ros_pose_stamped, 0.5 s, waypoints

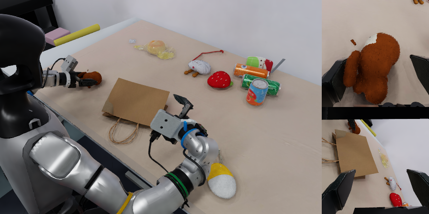R 296 -152 168, 36 93 -12, 59 -13 79, 81. L 316 289 33, 90 -16 -39, -10 -98 18, 81. Camera -70 -476 640, 53 50 -69, 69 -72 0
right_pose: {position: {x: 0.2964, y: -0.1522, z: 0.1683}, orientation: {x: -0.362, y: -0.655, z: -0.657, w: 0.091}}
right_gripper: {position: 0.0811}
left_pose: {position: {x: 0.3159, y: 0.2893, z: 0.0330}, orientation: {x: 0.835, y: 0.009, z: 0.541, w: 0.104}}
left_gripper: {position: 0.0810}

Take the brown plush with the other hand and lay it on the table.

right_pose: {position: {x: 0.2964, y: -0.1523, z: 0.1681}, orientation: {x: -0.362, y: -0.655, z: -0.657, w: 0.091}}
right_gripper: {position: 0.0813}
left_pose: {position: {x: 0.2711, y: 0.2994, z: 0.0722}, orientation: {x: 0.834, y: 0.007, z: 0.542, w: 0.100}}
left_gripper: {position: 0.0814}
